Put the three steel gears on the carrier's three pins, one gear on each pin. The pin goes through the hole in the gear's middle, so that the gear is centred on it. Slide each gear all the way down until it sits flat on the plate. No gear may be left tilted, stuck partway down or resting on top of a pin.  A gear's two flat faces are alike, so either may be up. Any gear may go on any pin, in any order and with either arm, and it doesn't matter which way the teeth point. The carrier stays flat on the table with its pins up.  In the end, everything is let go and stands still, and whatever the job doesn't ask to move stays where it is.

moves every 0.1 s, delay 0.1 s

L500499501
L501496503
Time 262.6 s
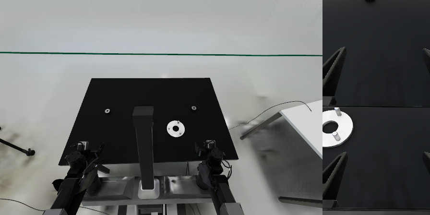C555 R569699326501546589600498500094 L403695322501543590600502498094

L500492507498500500500
L500487513497500500500
L501484519496500499500
L501483524494500499500
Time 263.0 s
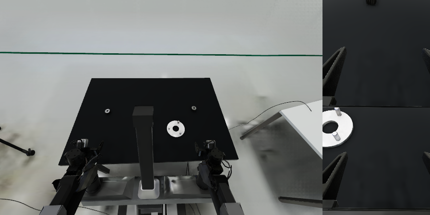C555 R569699326501546589600498500094 L402690325500545590600502499094

L501484529493500499500
L501485535493500499500
L500488541492500499500
L500492547491499499500
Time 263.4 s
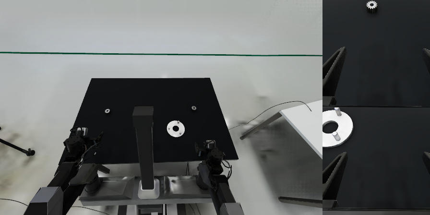C555 R569699326501546589600498500094 L402684336500550587600502499094

L499498553491499499500
L499504557490499499500
L498512559490499499500
L498519561490499499500
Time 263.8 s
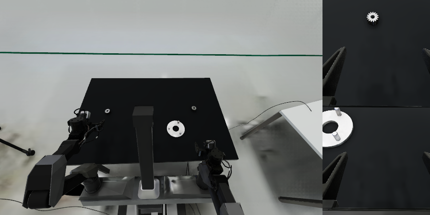C555 R569699326501546589600498500094 L401681358499558581600501501094

L497528560490498500500
L497534559490499500500
L499541555490499499500
L499544552491499499500
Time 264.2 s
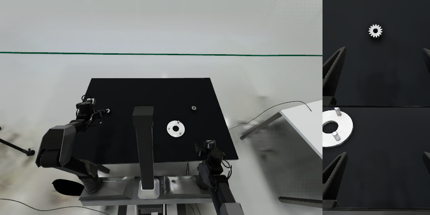C555 R569699326501546589600498500094 L398689377497565576600501503094

L498547546491499499500
L499548540492500499500
L499546534493500499500
L499543527494499499500
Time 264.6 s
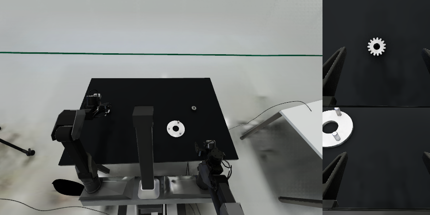C555 R569699326501546589600498500094 L397703394497572570600501504094

L499536521495499499500
L499528515496500499500
L500518510
L500509505
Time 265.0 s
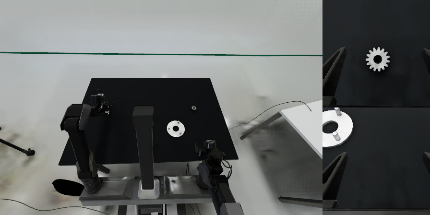C555 R569699326501546589600498500094 L396715401497575566600500505094

L501503502
hold
hold
L501500502
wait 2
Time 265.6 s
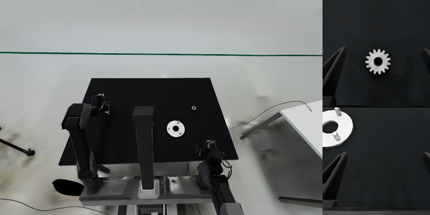C555 R569699326501546589600498500094 L396716402497576565600500505094

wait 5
L499509498500499500491
L497517496500499500491
L497524493499499500483
L497523493498499501487
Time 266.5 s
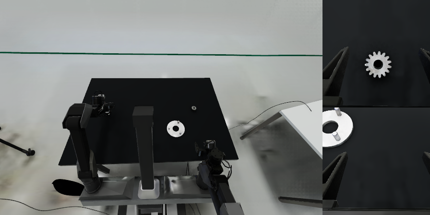C555 R569699326501546589600498500094 L396719402497574567600499505083

L498519494498500501493
L498513496
L498511496499500500492
L498510496499500500492
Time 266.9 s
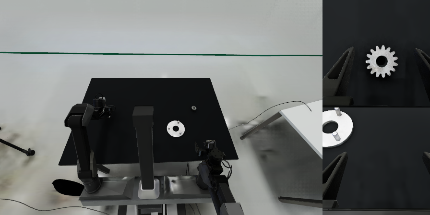C555 R569699326501546589600498500094 L395725401496575566600500506071

L499510496499499500495
L499510496
L499510496
L499508497
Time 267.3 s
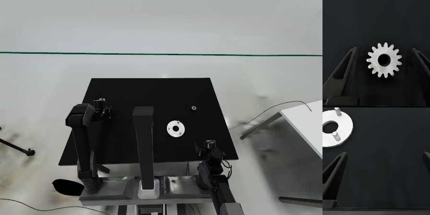C555 R569699326501546589600498500094 L394727400496575566600499506065

L500505498
L500503498500500500465
L500502498500500500465
L500502498499500500478
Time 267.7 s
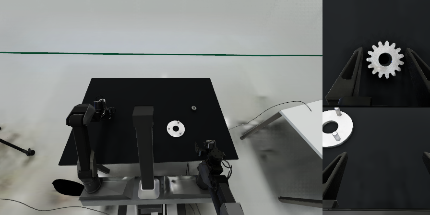C555 R569699326501546589600498500094 L394729400496575566600499506047

L500502498499500500488
L499501498499500500488
L500501498499500500488
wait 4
L500488499
L500475499
L509459497501502501490
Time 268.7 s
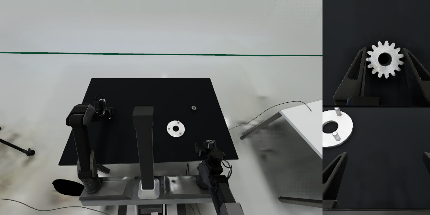C555 R569699326501546589600498500094 L394729399497577564600499506042

L519444500504505501490
L532455499506508500490
L539473497506510499490
L541489492503510499490
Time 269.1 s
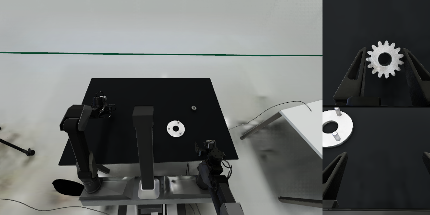C555 R569699326501546589600498500094 L401716397499577564600500501042

L529494493501507500490
L530493495502507500490
L534492494503508500490
L541493491502511499490
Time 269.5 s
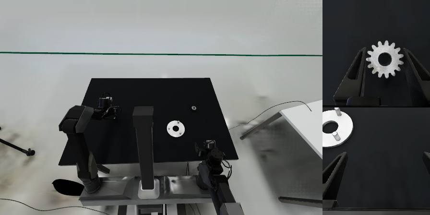C555 R569699326501546589600498500094 L413716393505577563600500492042

L530493494502508499490
L529493494502507499490
L534494492503508499490
L541494490503510499490
